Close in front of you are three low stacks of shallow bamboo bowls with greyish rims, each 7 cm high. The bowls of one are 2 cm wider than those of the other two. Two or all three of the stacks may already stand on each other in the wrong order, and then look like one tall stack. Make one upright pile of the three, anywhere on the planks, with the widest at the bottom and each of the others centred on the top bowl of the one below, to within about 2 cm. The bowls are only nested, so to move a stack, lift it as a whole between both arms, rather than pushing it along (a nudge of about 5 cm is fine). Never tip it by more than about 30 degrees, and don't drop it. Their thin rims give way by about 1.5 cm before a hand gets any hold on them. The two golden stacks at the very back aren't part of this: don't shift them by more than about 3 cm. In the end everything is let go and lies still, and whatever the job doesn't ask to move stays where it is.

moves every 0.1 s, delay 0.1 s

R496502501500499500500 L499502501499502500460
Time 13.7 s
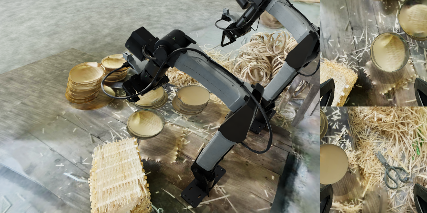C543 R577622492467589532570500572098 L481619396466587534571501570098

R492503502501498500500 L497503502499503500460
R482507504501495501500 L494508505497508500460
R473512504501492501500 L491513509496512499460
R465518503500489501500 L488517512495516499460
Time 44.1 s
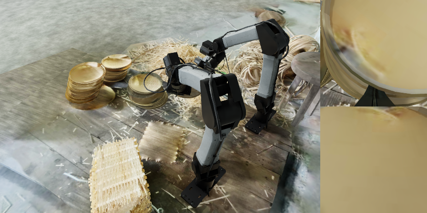C543 R536663471432552448437496578097 L520659447516581557597498476000

R446454479487494503500 L487450523509514493500
R442461478486494501500 L484451525511514494500
R443475475485493500500 L485462525511515494500
R445484474486493499500 L488471526511515494500
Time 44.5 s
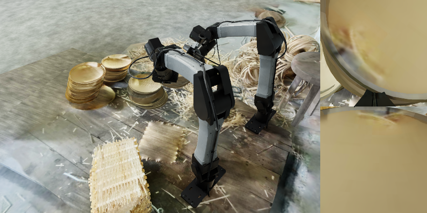C543 R521648474431551449437492577096 L505646450516582556597496478000

R451492472486492499500 L494478526511515494500
R450496470487492499500 L493482526511515494500
R447498468488491501500 L492483527511514495500
R448500467489490501500 L493485527512514495500
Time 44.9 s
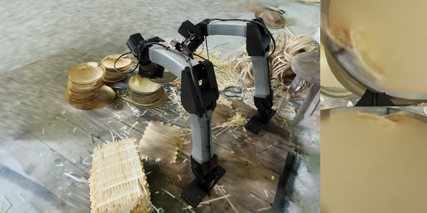C543 R507645476431551449438496579096 L491643453517582555597496477000

R448504465489490500500 L494489528512514494500
R451506463489490501500 L498490528511514494500
R456507461489490500500 L502491528511514494500
R462510460490489500500 L509493528511514494500
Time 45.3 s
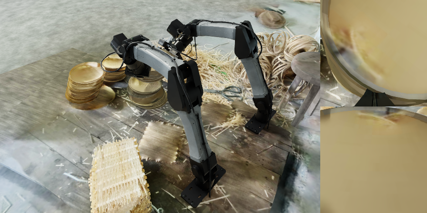C543 R494646478431551448439497579096 L478644455516581556597496477000

R467511459491489501500 L514495527512514494500
R472512457491488501500 L520496525511514493500
R475512456491488501500 L523495525511513493500
R478508455491488502500 L526492524511513493500
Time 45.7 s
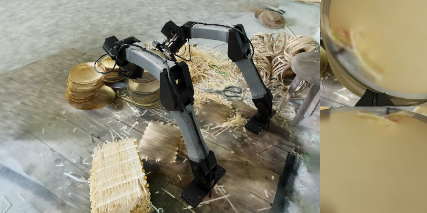C543 R488649479431551449439498579096 L472647456517581556597497476000

R483509455491488501500 L531491523510513493500
R485509455491488501500 L533490523510513493500
R485512454491488501500 L534492521510512493500
R486514454490488501500 L534493521510512493500
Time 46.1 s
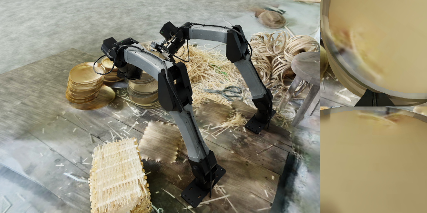C543 R487650480431551448439499579096 L470648456517581556597497475000

R486517453490488500500 L535495520509512492500
R488517452489488499500 L537494518509512491500
R488516452489488500500 L537493518509512491500
R488515452490488500500 L536492519509512492500
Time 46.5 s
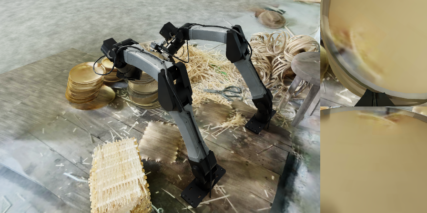C543 R487651480431551449440498580096 L470649457517581556597497475000

R488513452490488500500 L537490519509512492500
R489512453490488500500 L537490519509512492500
R489512453490488500500 L537490519509512492500
R489512453490488500500 L537490519509512492500
R489512453490488500500 L537490519509512492500
R489512453490488500500 L537490520509512492500
R490506450491488502500 L537488517510512493500
R491499448492488503500 L538485514510512494500
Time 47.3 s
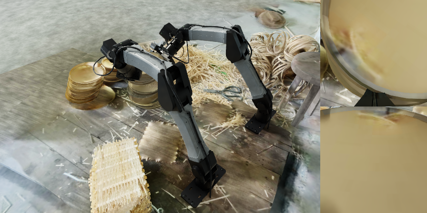C543 R486652480431551448439498580096 L470649456517581556597497475000

R493503446492488503500 L538490511510512493500
R493503445493488504500 L537490510511511494500
R494506446493488504500 L538493511510511494500
R494509448493488502500 L538498512509511493500
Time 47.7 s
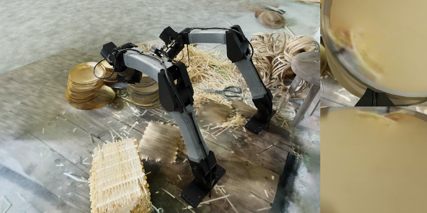C543 R486655478431550448439498579096 L470651455517581557597498475000

R494511450493488501500 L537501514508511493500
R493512452493488500500 L536503514507511492500
R494515458493490499500 L528500511505509494500
R495522464494492497500 L521499509504507496500
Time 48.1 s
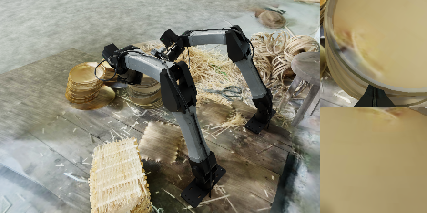C543 R487658477431550448439499580096 L470652455516579559597499475000

R500530475495495494514 L508496503504505499500
R506537487496498491500 L495493497503502503500
R506536487496497491500 L495494497502502503500
R511526493497497494500 L489502494500501502500
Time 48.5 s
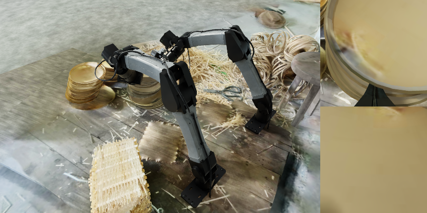C543 R487659477431550448439500580097 L471652455517579559596499474000

R515517501499498497500 L483510491499501500500
R515510510499498497500 L476504490
R513502519499499497500 L475496491501500500500
R506477525 L478477496504500501540
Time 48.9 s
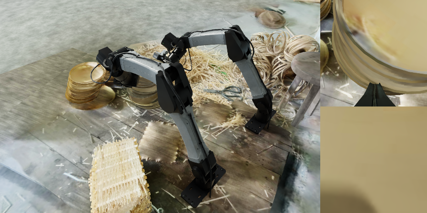C543 R491662476435552445438505578097 L467653452518580558597497475000

R501464523502498503500 L482463499506499502540
R504463516501498503500 L486459500507499502540
R506464512501498503500 L488462499506498501540
R508476508 L491471498505498500540
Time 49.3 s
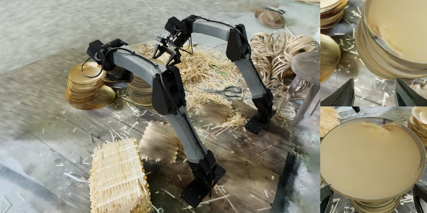C543 R495642484433552447438502579097 L461642450516578561597498477060

R505487507 L493479498504498500528
R500505505 L496490499502499500513
R496517505 L497496500
R494523504498499497500 L497501501
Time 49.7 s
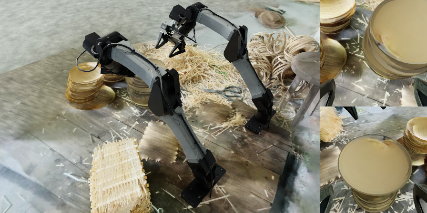C543 R499630484432551447438498578097 L459635449514576564598500479097

R495524503497499496500 L497502500
R495523503497499496500 L497502500
R495523503497499496500 L498501500
R495522504497500496500 L498501500
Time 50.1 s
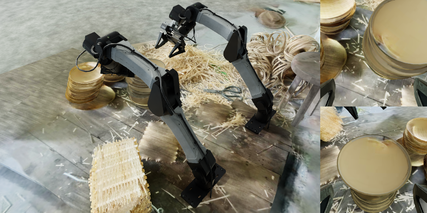C543 R499631485432551447437497578097 L459635449514576563598499479097

R495522503497500496500 L498501500
R496522503497500496500 L498501500
R496522503496500496500 L498501500
R496522502497500496500 L498501500
R496521502497500496500 L498501500
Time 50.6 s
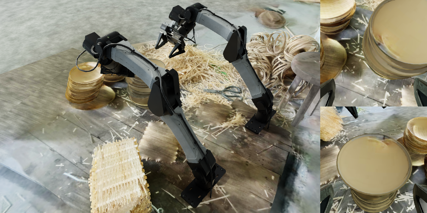C543 R499631485432551447437497578097 L459635449514576563598499479097

R496519502497500496500 L498501500
R497517502497500497500 L498501500
R496517502497500497500 L498501500
R497517502497500497500
R497517502497500497500 L499501501
R497517502497500497500
R497516502497500497500
R497516502497500497500
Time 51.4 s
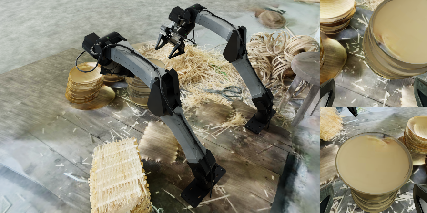C543 R498633485432551447437498578097 L459635449515576564598499479097

R497515502498500497500
R497515502498500497500
R497514502498500497500
R497515502498500497500
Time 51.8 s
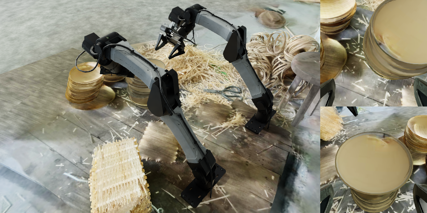C543 R498633485432551447437498578097 L459635449514576564598499479097

R497515502498500497500
R497515502498500497500
R497514502498500497500
R497515502498500497500
R497514502498500497500
R497514502498500497500
R497514502498500497500
R497514502498500497500
R497514502498500497500
R498511501
R499505500
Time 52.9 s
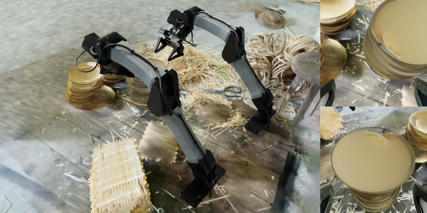C543 R498636485433551446437501578097 L459635449514576564598499479097

done
